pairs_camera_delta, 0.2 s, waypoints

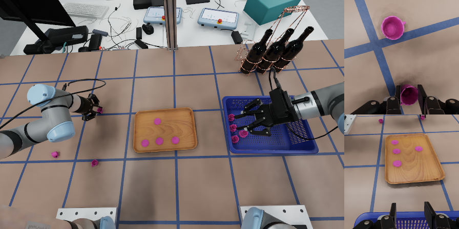R 255 31 550, -70 29 65, 1 -91 41, 44. L -394 -25 772, 12 13 98, 23 -97 10, 28. Camera 697, -5 -41 -91

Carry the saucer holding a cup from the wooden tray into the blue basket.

R: position x=+1 y=+1 z=+0 rotation rx=+0.0 ry=-0.1 rz=-0.1 grip=+1 | L: position x=-1 y=-8 z=-17 rotation rx=+0.1 ry=-0.1 rz=+0.0 grip=-9
